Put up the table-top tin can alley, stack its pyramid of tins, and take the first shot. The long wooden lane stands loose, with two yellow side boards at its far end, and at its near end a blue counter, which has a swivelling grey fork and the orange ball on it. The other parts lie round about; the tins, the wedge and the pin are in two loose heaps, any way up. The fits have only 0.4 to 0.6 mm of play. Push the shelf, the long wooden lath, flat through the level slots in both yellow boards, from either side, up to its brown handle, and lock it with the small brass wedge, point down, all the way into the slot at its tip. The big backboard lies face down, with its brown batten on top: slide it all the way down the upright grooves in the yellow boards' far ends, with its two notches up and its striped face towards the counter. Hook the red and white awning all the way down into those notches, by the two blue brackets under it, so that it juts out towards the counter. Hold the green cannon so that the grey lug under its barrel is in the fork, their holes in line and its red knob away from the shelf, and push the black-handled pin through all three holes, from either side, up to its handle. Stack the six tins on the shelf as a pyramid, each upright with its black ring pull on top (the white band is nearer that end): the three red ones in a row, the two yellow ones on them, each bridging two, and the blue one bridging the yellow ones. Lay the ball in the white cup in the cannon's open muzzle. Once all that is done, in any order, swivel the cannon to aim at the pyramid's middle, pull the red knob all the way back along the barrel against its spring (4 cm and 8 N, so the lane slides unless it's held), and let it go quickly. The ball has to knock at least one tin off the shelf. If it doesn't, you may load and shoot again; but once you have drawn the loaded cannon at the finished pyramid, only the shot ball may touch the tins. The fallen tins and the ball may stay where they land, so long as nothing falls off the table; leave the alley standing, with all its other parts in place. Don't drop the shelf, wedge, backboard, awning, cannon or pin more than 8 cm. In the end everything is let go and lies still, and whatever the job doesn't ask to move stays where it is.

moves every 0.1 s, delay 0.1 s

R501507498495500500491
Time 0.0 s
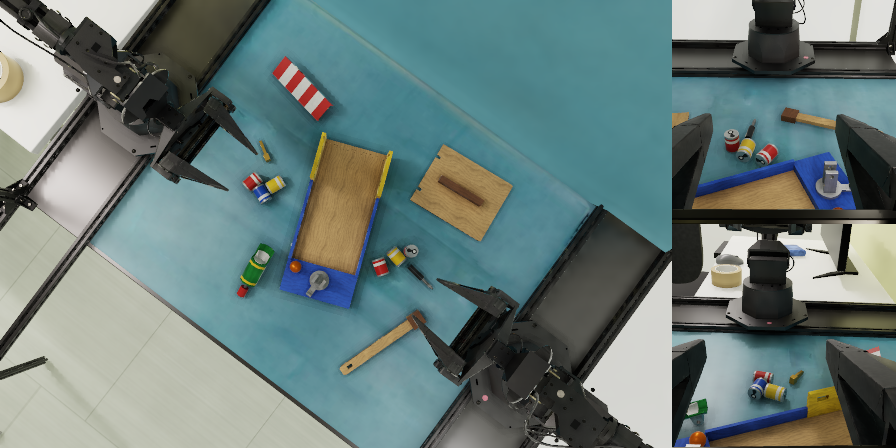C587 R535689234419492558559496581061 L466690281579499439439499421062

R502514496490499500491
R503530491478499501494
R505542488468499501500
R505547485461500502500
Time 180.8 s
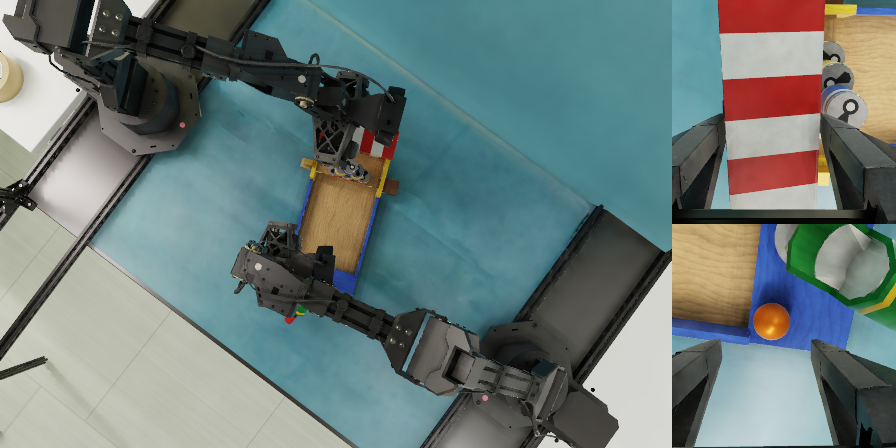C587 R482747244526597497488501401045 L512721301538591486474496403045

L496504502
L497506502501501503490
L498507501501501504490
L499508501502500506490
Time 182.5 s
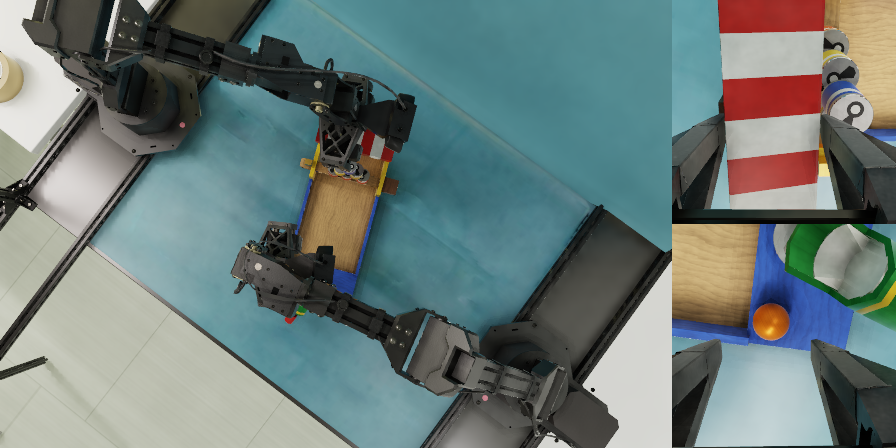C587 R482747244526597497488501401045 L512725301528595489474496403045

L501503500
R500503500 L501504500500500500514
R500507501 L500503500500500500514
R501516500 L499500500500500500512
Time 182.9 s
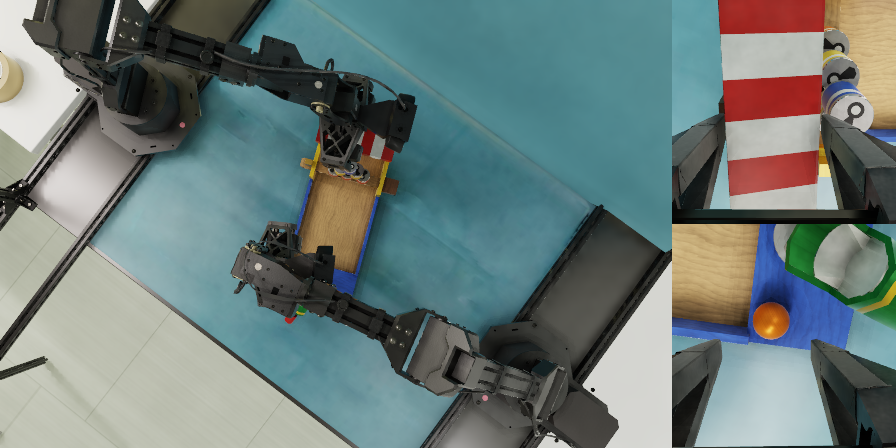C587 R481747245525597498488501401045 L512725301528595489474496403051

R502526501 L496495501
R503531500 L492482502
R503533500 L490469503
R503527500 L479455506500499496500
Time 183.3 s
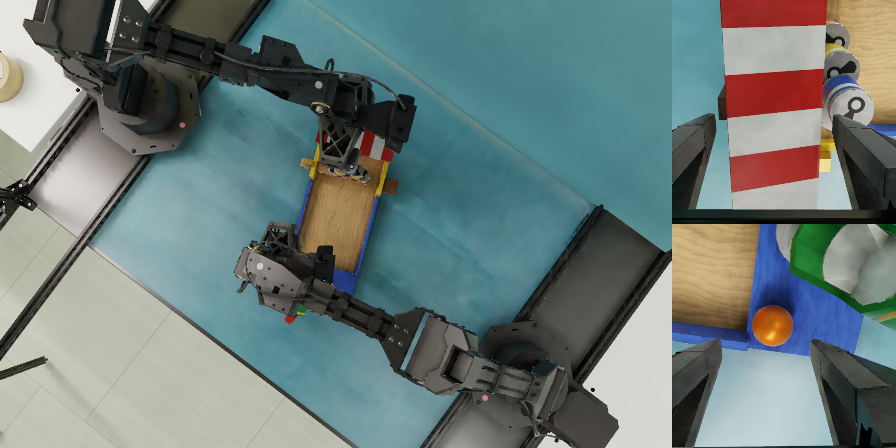C587 R481753245524597498489501401045 L511724301526596489474496404058

R503521499 L469450509499498493500
R504514499 L451472513500499496500
R503510499 L438500516502499502500
R503508499 L432520517503499507500
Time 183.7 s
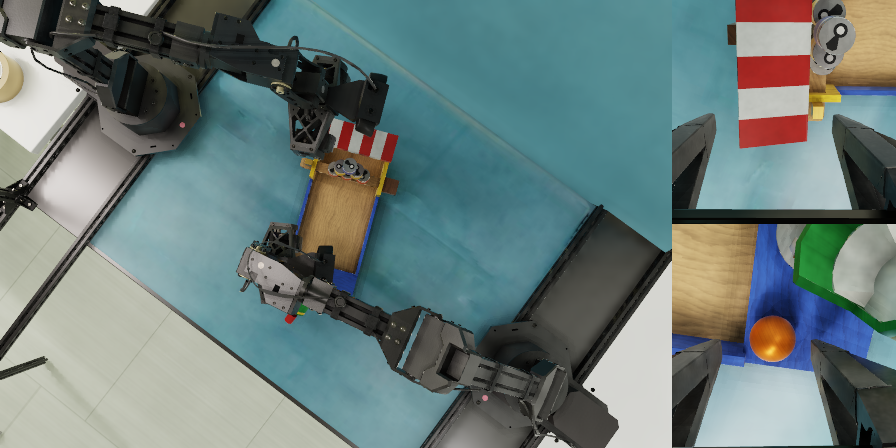C587 R481758245524597498489501401045 L499712304531595489475497403058

R503507499 L431528518503499508500
R503507499 L431532517503499508500
R503507500 L432533517503499508500
R503505500 L439529515502499506500
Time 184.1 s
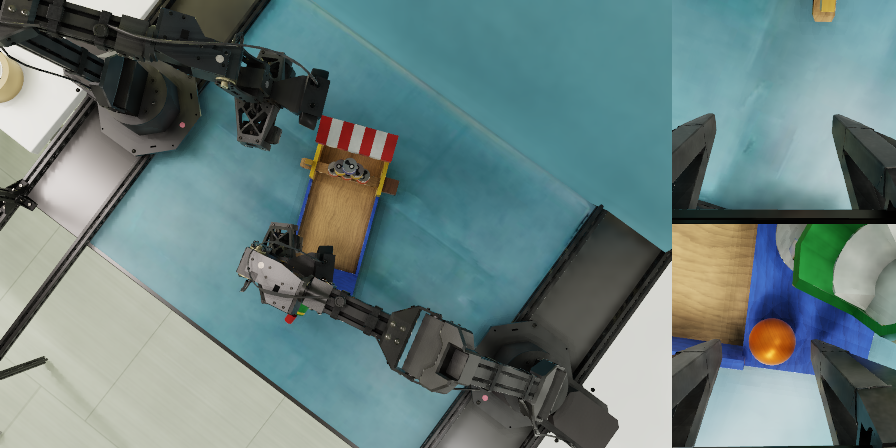C587 R481758245524597498488501401045 L476720310523597493477498403058

R502503499 L445525514502499504500
R502502500500500499460 L459518511
R501500500500500500460 L471514507
R500501500500499500468 L484509504
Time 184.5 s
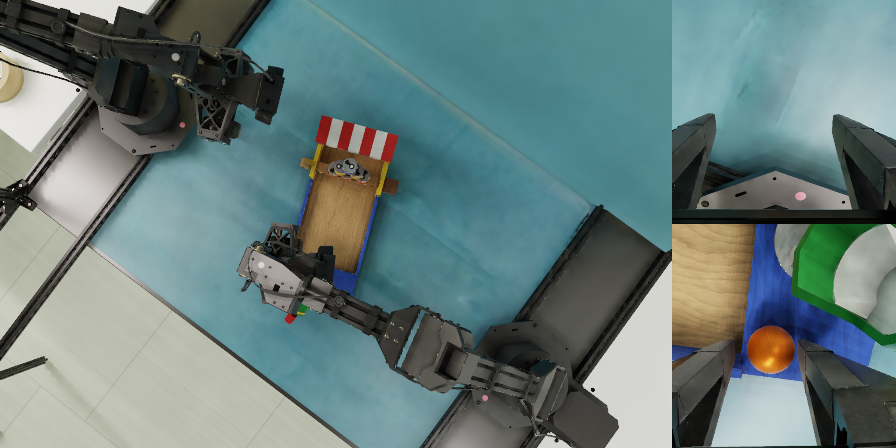C587 R482759245525597498488501401027 L459726314521598494477499403058

R500500501500500500478 L491507503
R500500500500500500478 L495506502
R500499501500500500478 L495506502
L496505502
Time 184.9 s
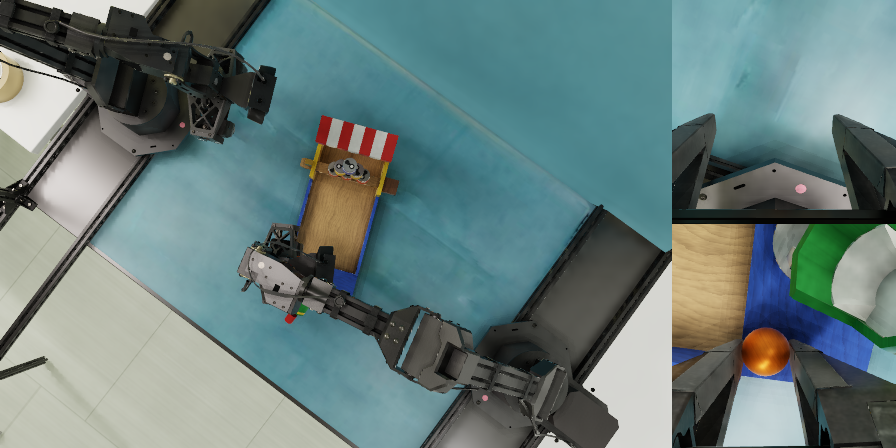C587 R482759244526597498488501401023 L457727314521598494477499403058

L496505502
L497505501
L498503500
L499502501
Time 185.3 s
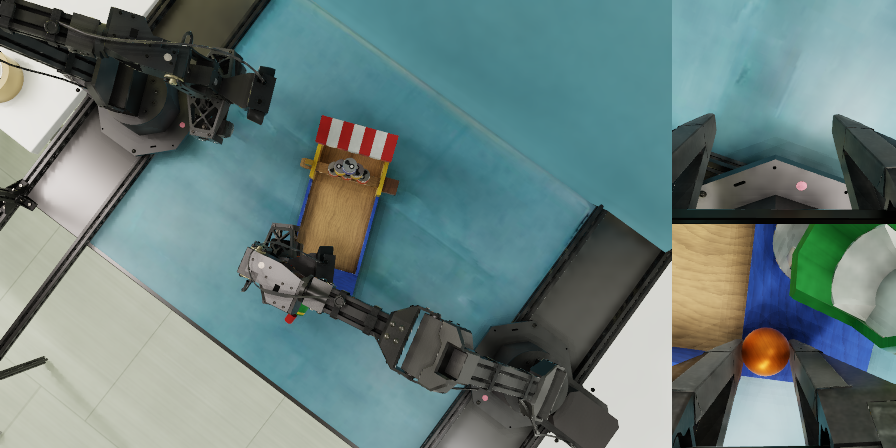C587 R482759244526597498488501401023 L456728314520598495477499403058

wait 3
R500496500
R499493499
R500478499500500502490
R501464499501500503490
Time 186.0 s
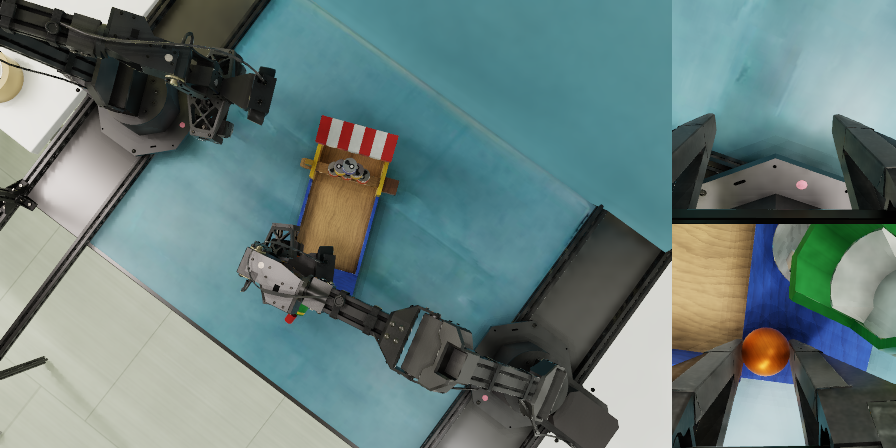C587 R482759244527596497488500401023 L456728315519598495478499403058

R503441496503496508490
R505425494505492511490
R509429490506480511490
R513440486506469509490
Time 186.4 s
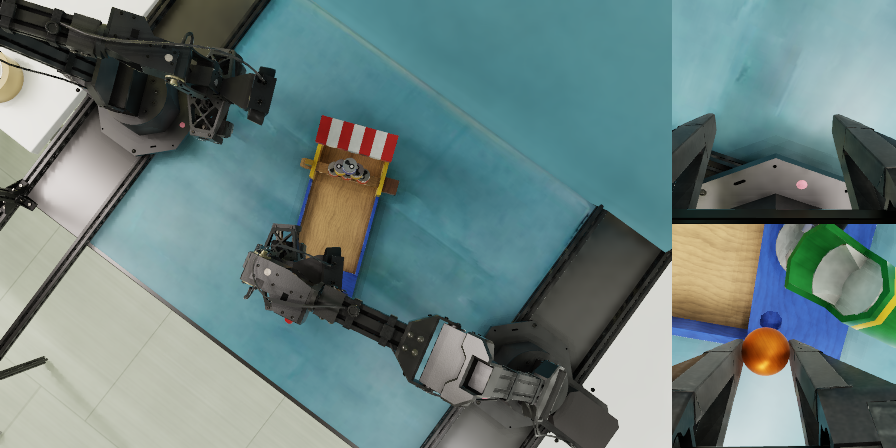C587 R484742244520598502495503400023 L456728315519598495478499403058

R513461483505462505490
R513476484505460502490
R512494486504460498490
R511505488504460496490
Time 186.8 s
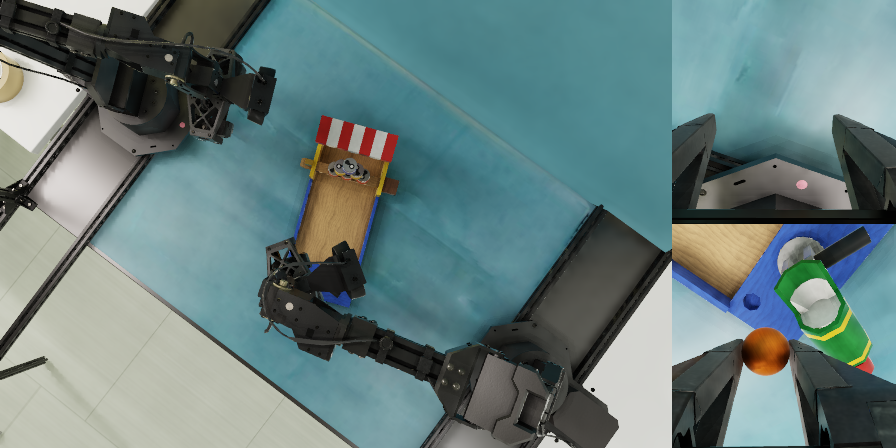C587 R488730239512598513540508409023 L456728315519598495478499403058

R508518491502464493490
R505526493501469492490
R504524496500479493490
R502520497500486494490
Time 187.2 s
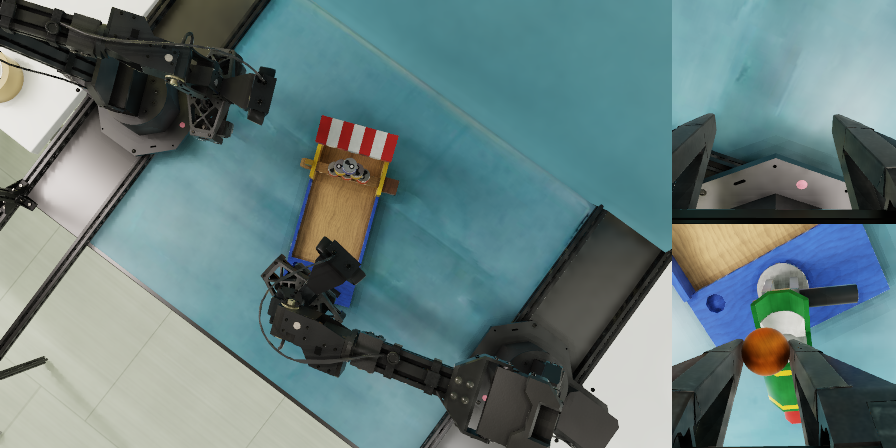C587 R491736237512597520575504433023 L456728315519598495478499403058

R502513498500492497490
R501508497500496498490
R501505498
R500503498
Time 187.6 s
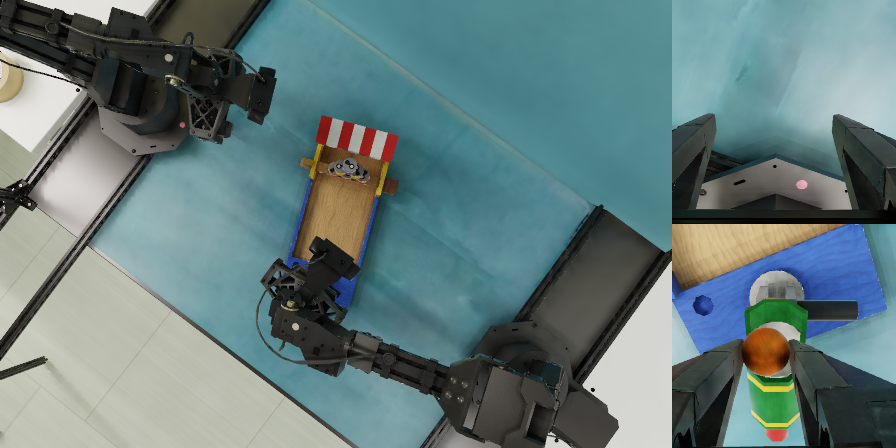C587 R492740237514597521580502440023 L456728315519598495478499403058

R500503498
R500503498
R500502499
hold
hold
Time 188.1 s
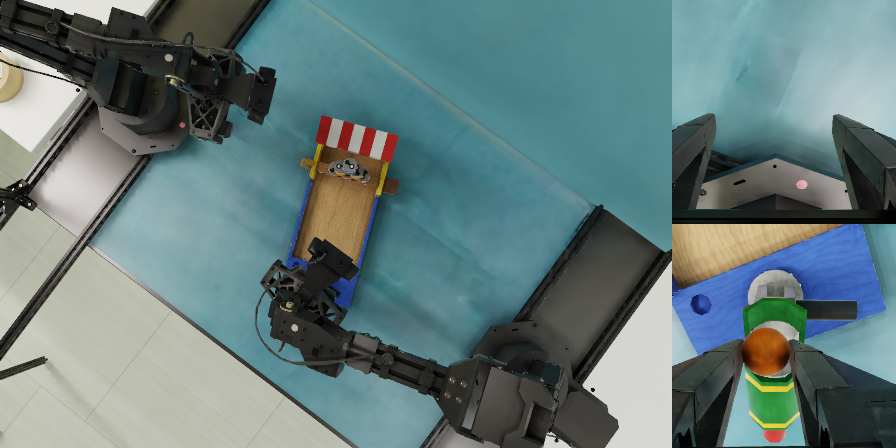C587 R492740236514597521581501441023 L456728315519598495478499403058

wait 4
R501504499
R501507498
R501509498
R501508498
R501507499
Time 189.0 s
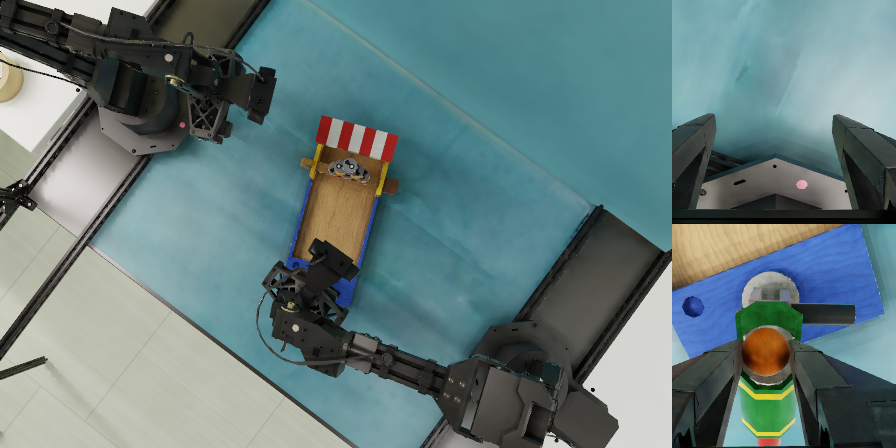C587 R492743236514597521581500442023 L456728315519598495478499403058

R501505499
R501502500
hold
hold
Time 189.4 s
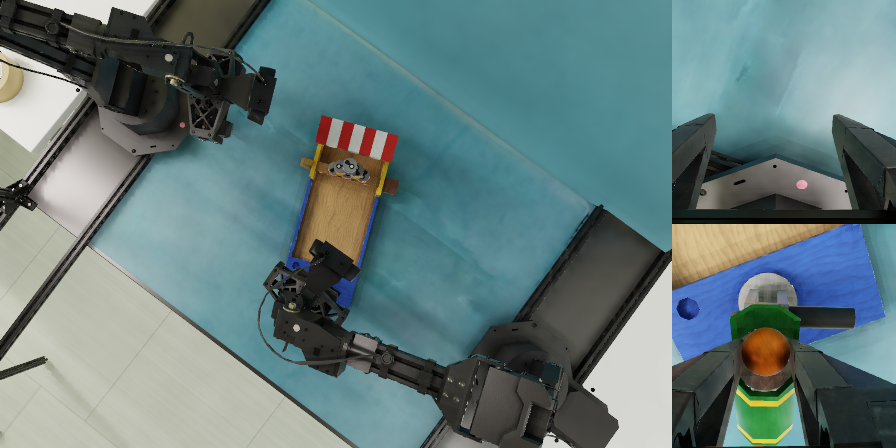C587 R493744235514597521581500442023 L456728315519598495478499403058

hold
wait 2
R500500500501500500514
R500500499500500500510
R499500499500500500508
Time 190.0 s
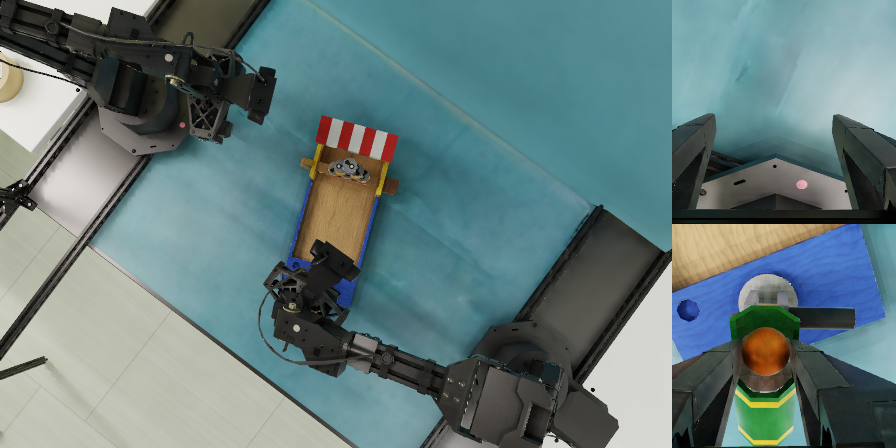C587 R493744236515597521581501441028 L456728315519598495478499403058

hold
hold
hold
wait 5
R500490500 L503503492500503500460
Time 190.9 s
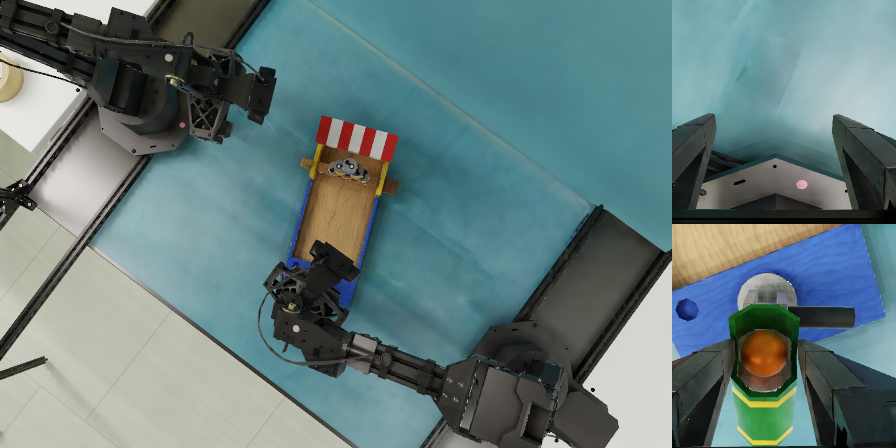C587 R493744235515597521581501441032 L456728315519598495478499403058

R500481499 L505506484501506501460
R495469493502500500500 L513510465503510502462
R489459487505500501500 L519513450504513503481
R477476474508499499507 L525514438504513501494
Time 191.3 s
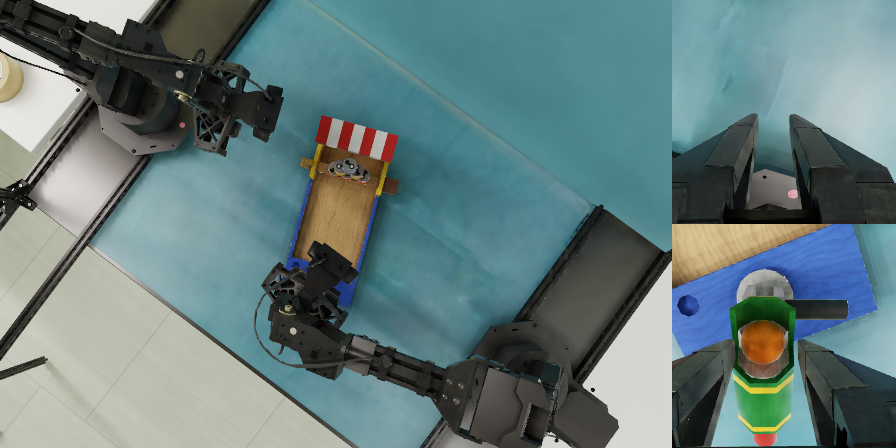C587 R492740234517596522580500441032 L458732308515599496471501404008

R469500464510498496507 L528513434503510498500
R471521464509498493500 L529512431501506495500
R477527471508499493500 L530511431500504493500
R486520485506500495500 L530511430498501492500
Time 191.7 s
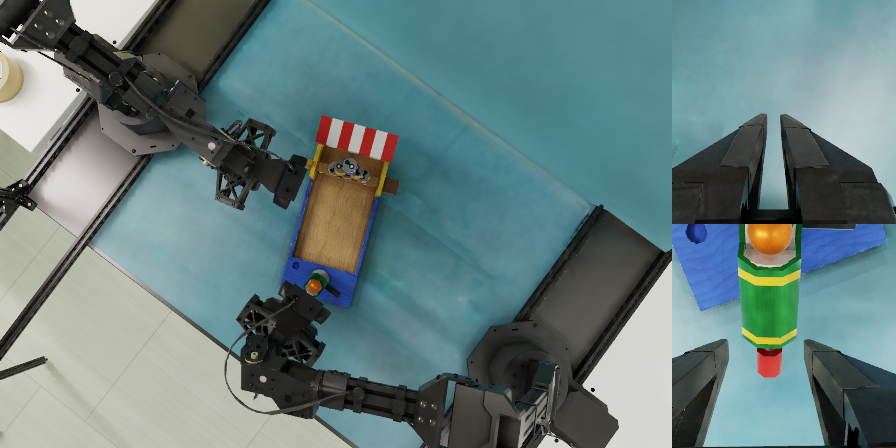C587 R482740222521593532582502442038 L467738285515599498461504408002

R491513495505501496500 L529512430496499491500
R496505501503501498500 L529513430494497490500
R499500502 L528514431492495490500
R500497502 L525516439492494491500
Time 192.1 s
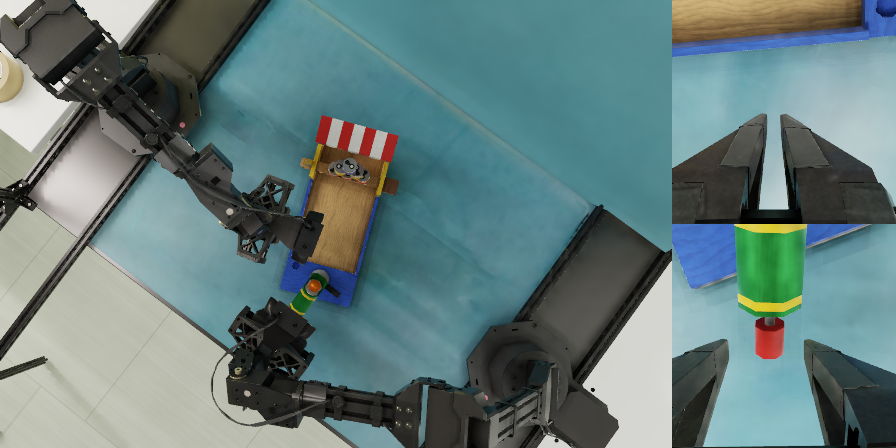C587 R480746219525590536581500442038 L477745262524597496465504406002

R500497502 L522518447492493492500
R500497502 L515514464494495494500
R500497502 L510509478496497496500
R500497502 L506500488497498497500
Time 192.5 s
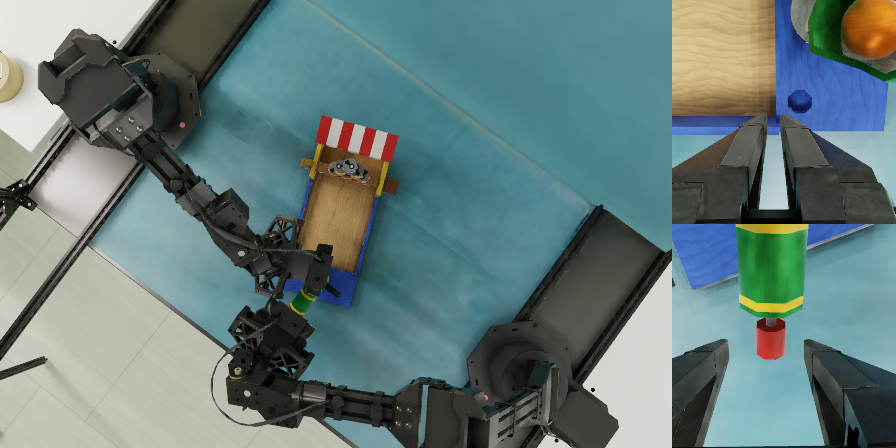C587 R479746219525590536581501442038 L483754247530595492473500404002

R500497501 L504495492498499497500
L503491494498500497500
L502490493498501498500
L502490494498501498500
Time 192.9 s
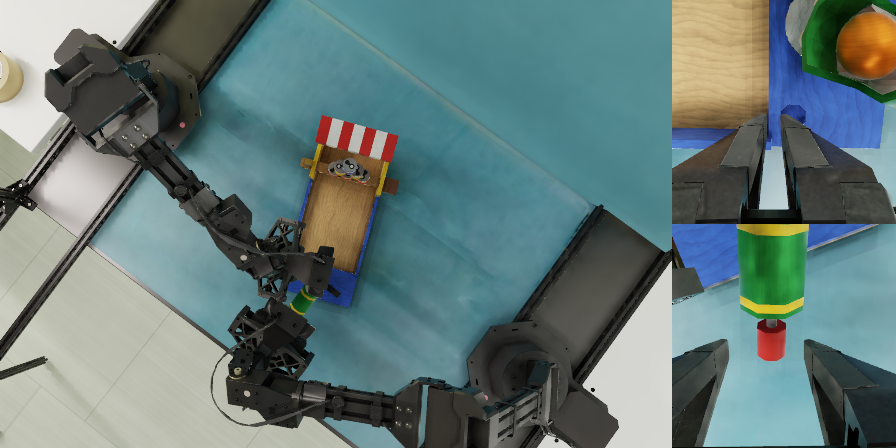C587 R480746219525590536581501442038 L483756246531595492475500403002

L502491494
L501492495
L501492497
L501494498
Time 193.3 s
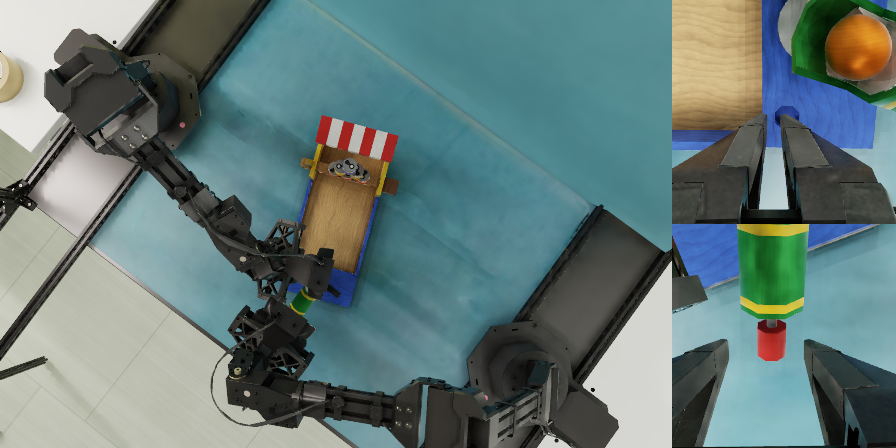C587 R480746219525590537581501442038 L484755245532594492475500403002

L502494499
L502496499
hold
hold
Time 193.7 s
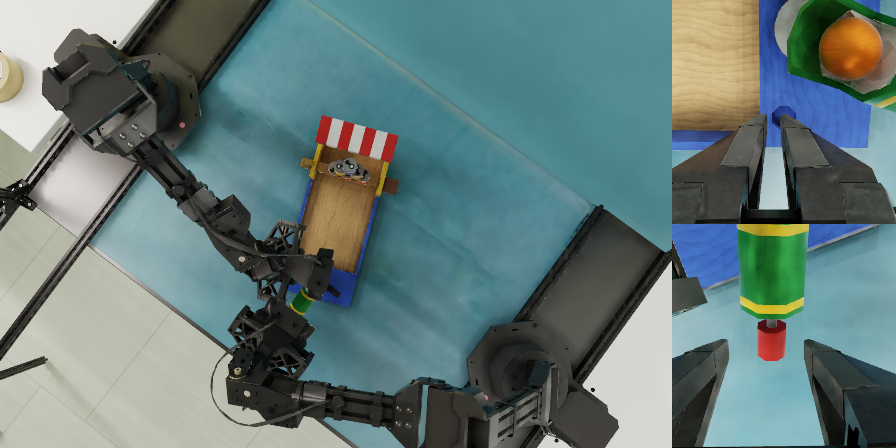C587 R480746219525590537581501442038 L484754245533594491475499403002

hold
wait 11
R500511499 L500509501500500500496
R499521500 L500518501
R500529500500501499500 L499523501
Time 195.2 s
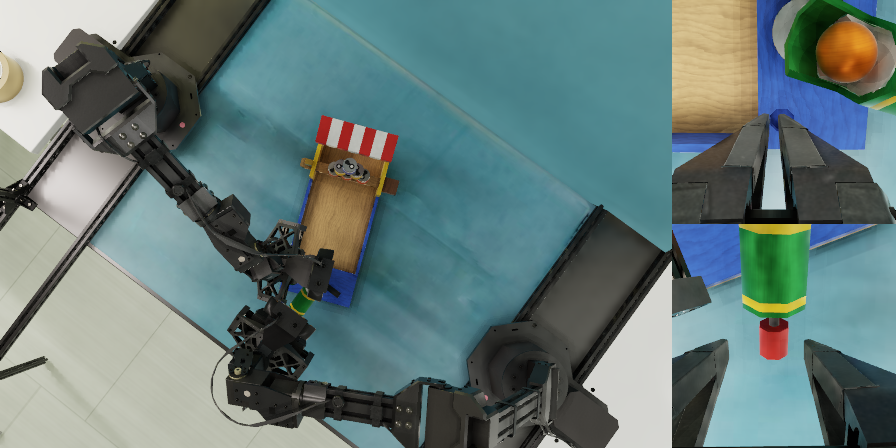C587 R479746219524590537581502442038 L485754244534594489474498403000

R502535500 L496527504
R504532501499501497500 L495525504
R505525500499500497500 L495522504
R505519499500500497500 L495521505
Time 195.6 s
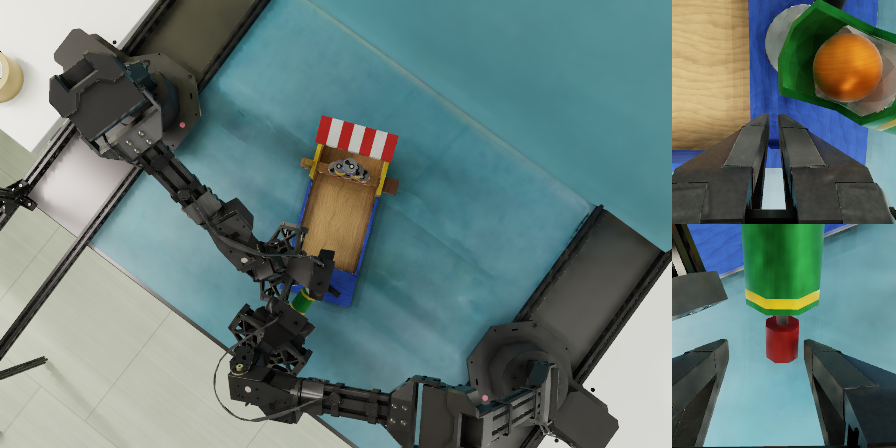C587 R478752219522590537581504441038 L485758243535593489475498403000

R505516499500500496500 L495520505
R505514500500500496500 L495517506
R505513500499500496500 L495513505
R505512500500500497500 L494514506502500502500
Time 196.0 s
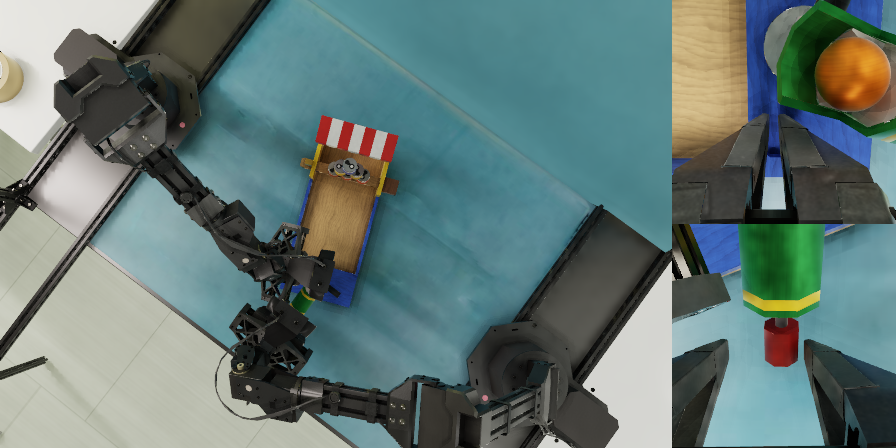C587 R478753219523590537581504441038 L485760243535593488474497403000

R505512500500500497500 L494514506502500502500
R504510500 L494514506503500502500
R502506500 L494513506503500503500
R502504500500500499462 L494514507503500503500
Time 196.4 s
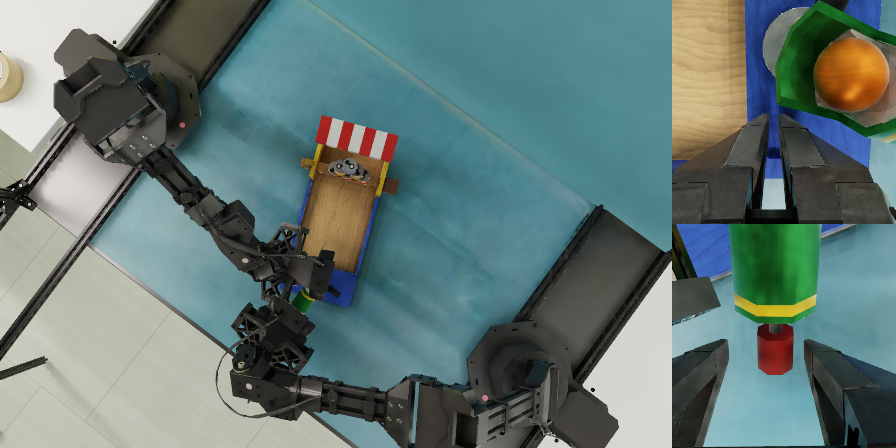C587 R479756219525590536581502441038 L486760243535593488474497403000

R501502500500500499462 L494514506503500503500
R500499501500500500476 L494514506503500503500
R500500500500500500485 L494513506503500503500
R500500500500500500485 L494514506503500503500
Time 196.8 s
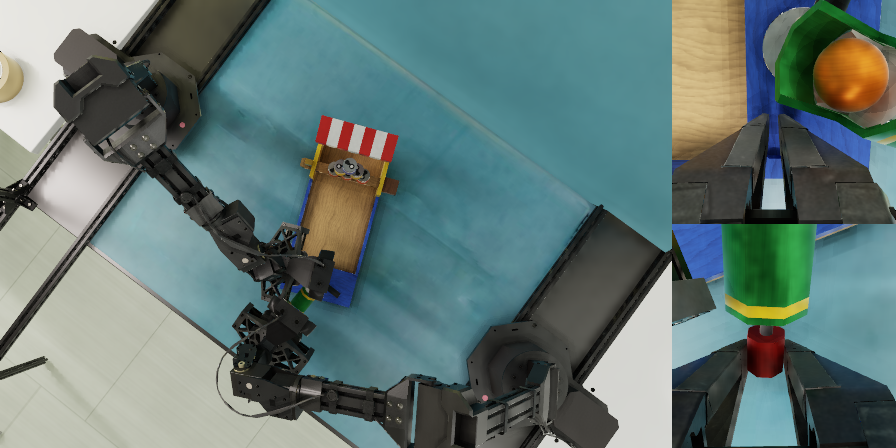C587 R479756219525590537581501441016 L486760243535593488474497403000

R500500499499500500485 L494513506503499503500
L494513506503499503500
L494513506503500503500
L495513506502500502500
L495513506502499502500
L494513506503499503500
L494513506503500503500
L494514507503500503500
L494513506503500503500
L494514507503500503500
L494513506503500503500
L494513506503500503500
L494513506503500503500
L494513506502500503500
L494514506503500503500
L494513507503499503500
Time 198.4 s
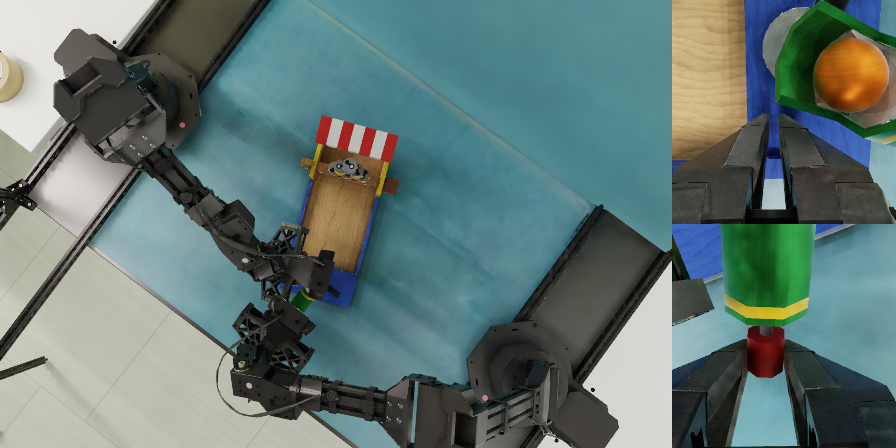C587 R479756219525590536581501441016 L486760243535593488474497403000

L493514506503500503500
L494512506503500503500
L494513506503499503500
R501500499501497500490 L494514506503499503500
R504500498501494500490 L494513506503500503500
R509500495500487500490 L494514506503500503500
R513501492500481500490 L494513506502499503500
R516500491500477500490 L494514506503499503500
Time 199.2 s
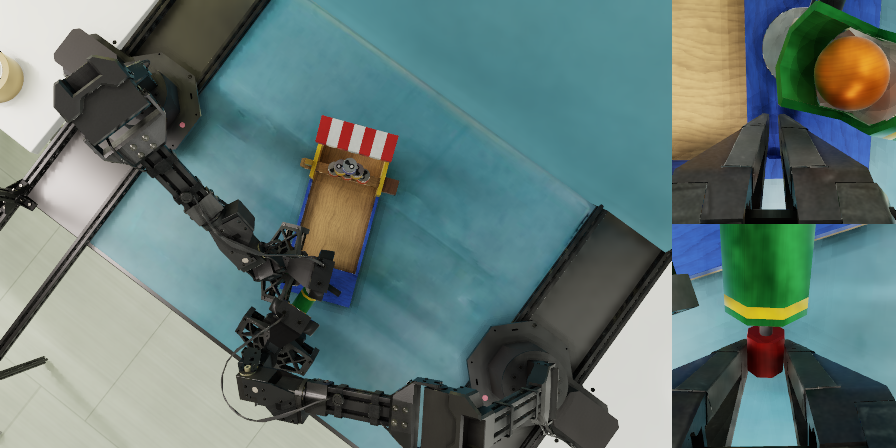C587 R481757218522590538586501449016 L486760243535593488474497403000

R518501491501475500490 L494513506503500503500
R513502490501481500490 L494513506503500503500
R507503487501487500490 L494513506503499503500
R502506482501493500490 L494513506503499503500
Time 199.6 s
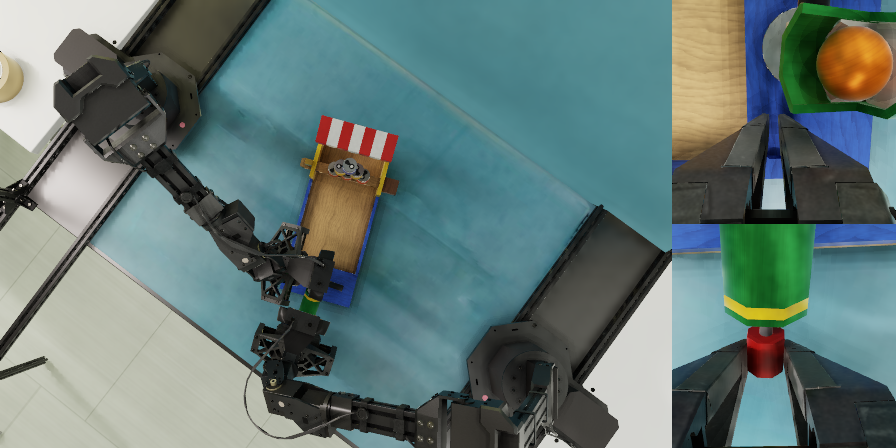C587 R486757215512590542596501471016 L486760243535593488474497403000

R498508477501496499490 L494514506503500503500
R496509475 L494513506503500503500
R495511470 L494514507503499503500
R494511468 L494514506503499503500
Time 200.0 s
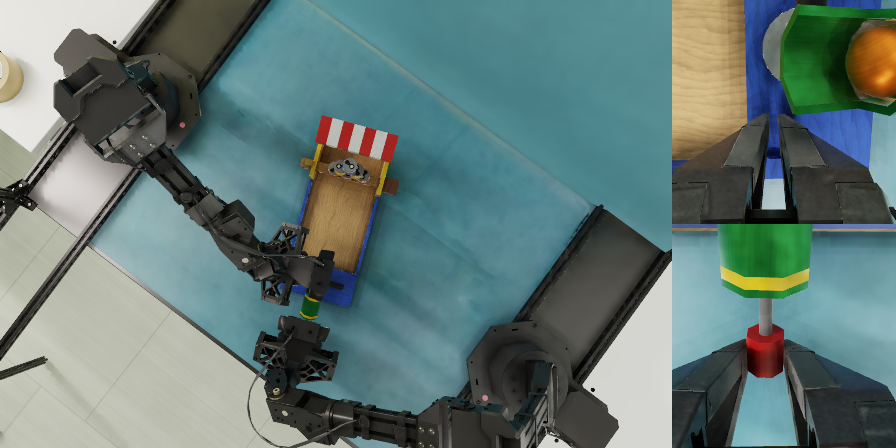C587 R486758212511590543597501474016 L486760243535593488474497403000

R493511466 L494514506503500503500
R492511464 L494514506503500503500
R492511462499497501490 L494514506503499503500
R494509466499496501490 L494514507503499503500
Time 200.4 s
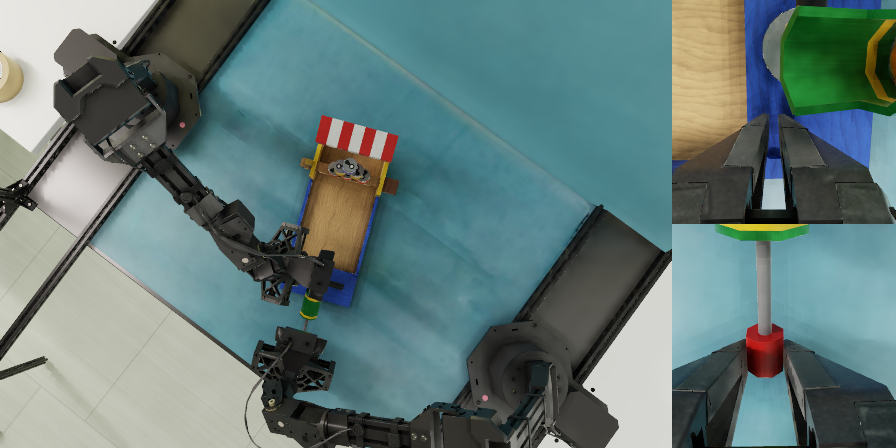C587 R485760208512589544596501473016 L486760243535593488474497403000

R495506471498496501490 L494513506503500503500
R496506474498496500490 L495513507503499503500
R496506475498496500490 L495513507503499503500
R497507475498496500490 L494513507503499503500
R496506476498496500490 L495513507503499503500
R497506475498496500490 L495513507503499503500
R497506475498496500490 L495513507503499503500
R496506475498496500530 L495513507503499503500
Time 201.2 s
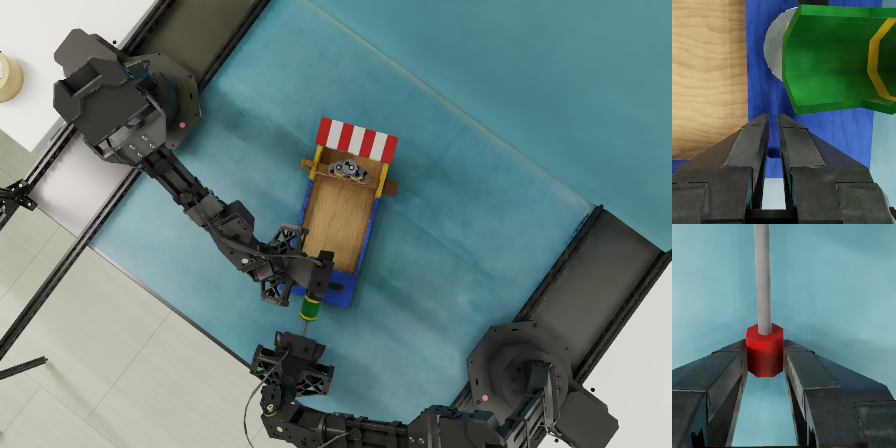C587 R485761206512589544596501472016 L485760243535593487474497404000

R496506476498496500530 L495514507503499503500
R497505477499496500523 L495513507503500502500
R498503492501498500505 L495514507503500503500
R499502503 L494513507503499503500
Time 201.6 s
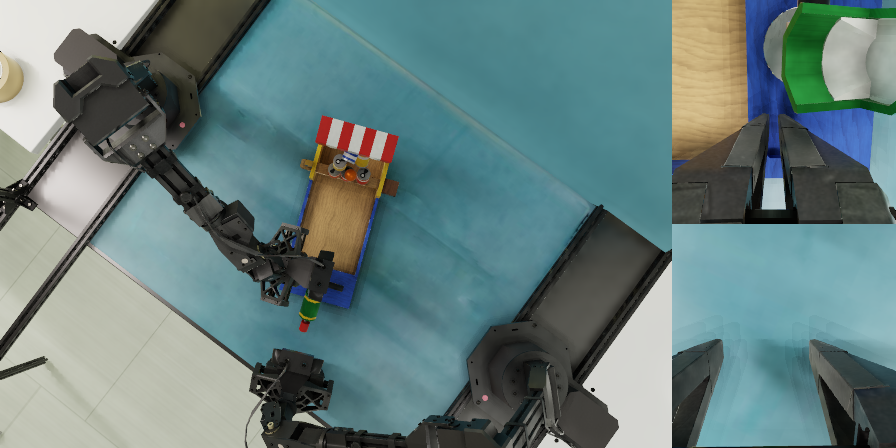C587 R484762198510590542597500477044 L485760243535593487474497404000

R499501505 L494513508503499503500
R500500505 L494514507503499503500
R500501504 L494513507503499503500
R500500502 L494514508503499503500
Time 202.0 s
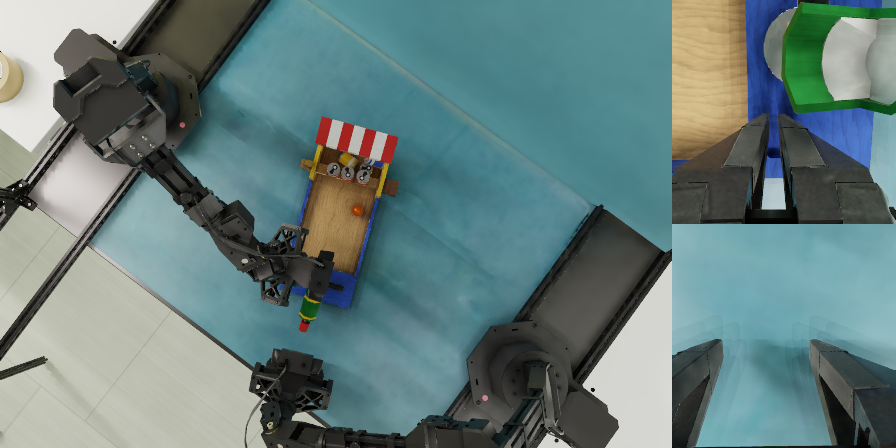C587 R484762198509590543597501477044 L485760243535593487474497404000

L495513507503500503500
L495513507503499503500
L494513507503499503500
L495513507503499503500
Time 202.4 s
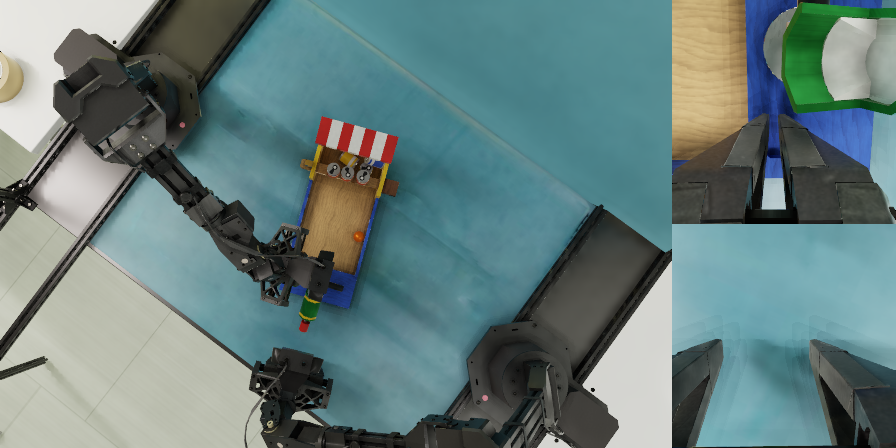C587 R484762199510590543597501477044 L485760243535593487474497404000

L495513507503499503500
L495514507503499503500
L495513507503499503500
L495513507503499503500
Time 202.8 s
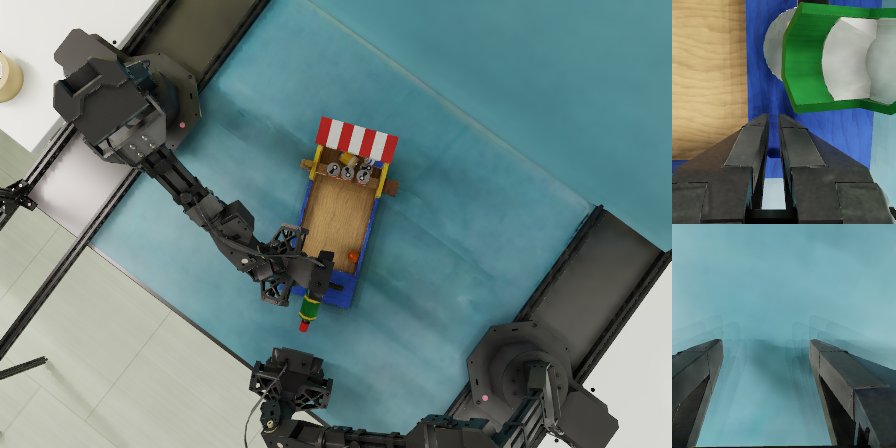C587 R484762199510590543597501477044 L485760243535593487474497404000

L494514507503499503500
L494514507503500503500
L494514507503499503500
R501495500 L497504505502499502500
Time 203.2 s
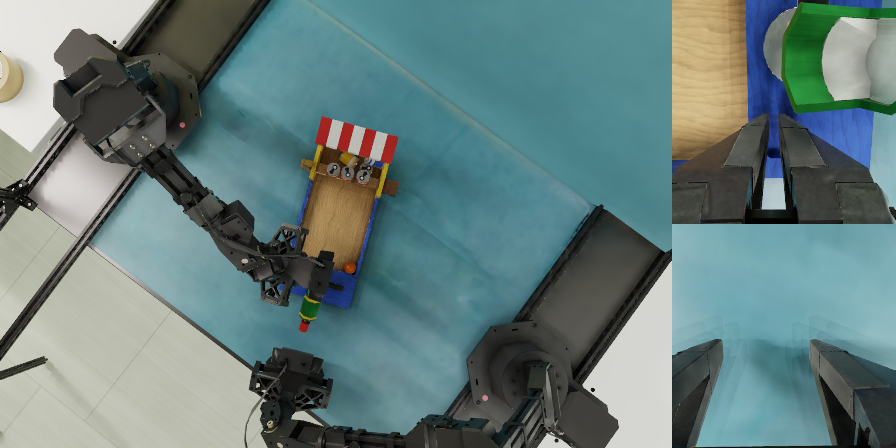C587 R484762199510590543597501477044 L485760243535593487474497404000

R500488500 L498496503501499501500
R501473500499498500500 L498484502
R500457499498496501500 L498474500500500500500
R508448498493484498500 L499460498498501498540
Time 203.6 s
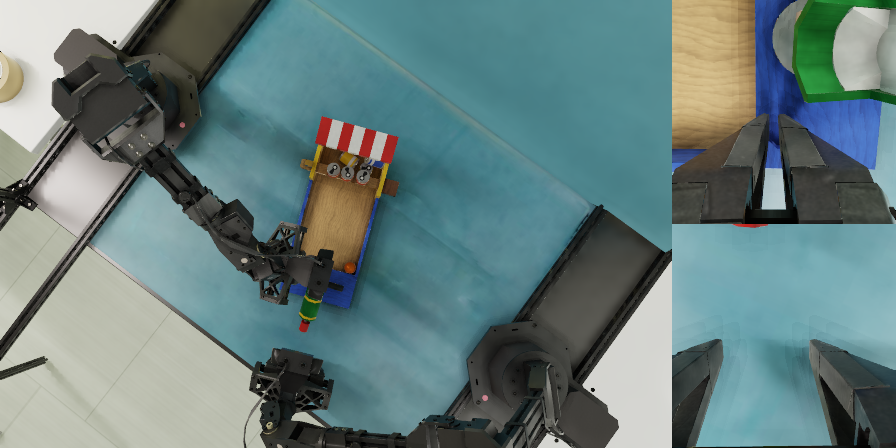C587 R484759199511590543597499478044 L484759244534594490475498403000

R517448498488472495500 L498453498497501497540
R529459499486466492500 L496441501495503496529
R537470499487465491500 L494433503493506494509
R542479497487464491500 L489431510493508494500
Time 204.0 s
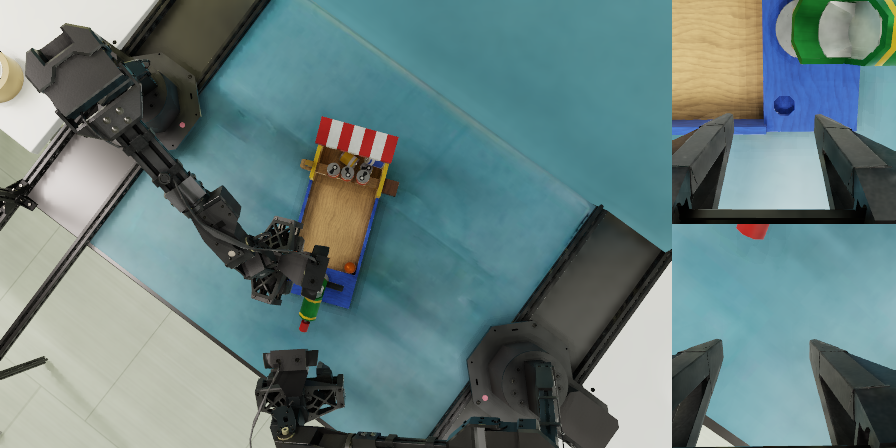C587 R490743198505594533599490513044 L483742245537592486472496404039

R545483496488464491500 L482435518494509494500
R549487496488463492500 L473446529497511496500
R551489496488463494500 L468454537500513497500
R554491495488463496500 L462471545503514500500
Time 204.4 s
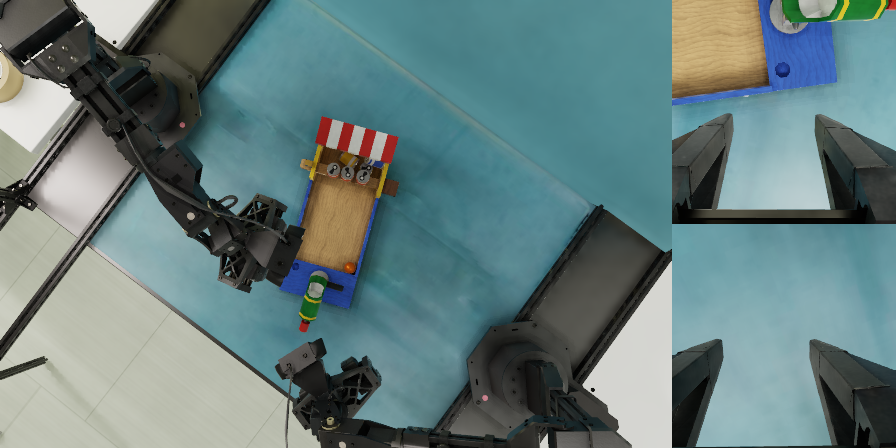C587 R506737198503598521580485559044 L476719251541588474459493409039

R557492496489463498500 L458485549506515502500
R560492495490463502500 L456503551508515505500
R562492495491463505500 L455516551510514508500
R557492496494469509500 L456528549511512510500
